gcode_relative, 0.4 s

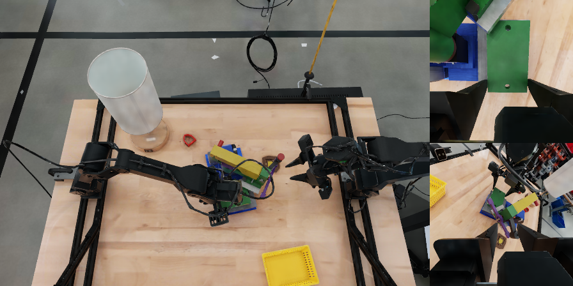R 4 -197 213, 1 75 -66, 76 42 49, 32. L -48 17 77, 6 -25 -97, -97 -23 0, 68. Camera -271 15 1049, 40 1 -92, 1 -100 -1

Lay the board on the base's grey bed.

T1 G91 G1 X0.0 Y0.0 Z0.0 A0.0 B0.0 C0.0 S32.4
T2 G91 G1 X6.3 Y-6.4 Z-1.5 A0.0 B0.1 C-0.2 S26.7
